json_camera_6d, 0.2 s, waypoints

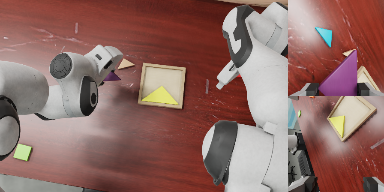R 256 -46 1132, -45 68 58, 54 -31 78, 60. L -127 -67 1208, 33 4 94, 65 -73 -19, 47. Camera 1226, 0 -33 -94
{"right": {"position": [0.256, -0.046, 1.132], "rotation": [-0.710, -0.667, 0.227, 0.543, -0.313, 0.779], "gripper": 0.060}, "left": {"position": [-0.127, -0.067, 1.208], "rotation": [-0.685, -0.678, 0.265, 0.651, -0.734, -0.194], "gripper": 0.047}}

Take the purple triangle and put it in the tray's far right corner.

{"right": {"position": [0.212, -0.031, 1.107], "rotation": [-0.589, -0.763, 0.267, 0.544, -0.130, 0.829], "gripper": 0.061}, "left": {"position": [-0.119, -0.055, 1.169], "rotation": [-0.567, -0.776, 0.275, 0.672, -0.629, -0.390], "gripper": 0.041}}
